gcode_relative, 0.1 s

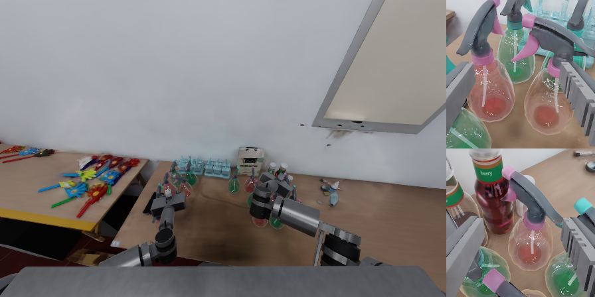R 541 -322 254, 58 -59 -57, -71 -70 1, 41. L 507 278 218, 90 24 -37, 26 -96 0, 47. Base. Camera 77 0 895, 75 0 -66, 0 -100 0

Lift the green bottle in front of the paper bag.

T1 G91 G1 X0.0 Y0.0 Z0.0 A0.0 B0.0 C0.0 S40.0
T2 G91 G1 X0.0 Y0.0 Z0.0 A0.0 B0.0 C0.0 S46.3
M100 (base) 0.2 1.1 0.6
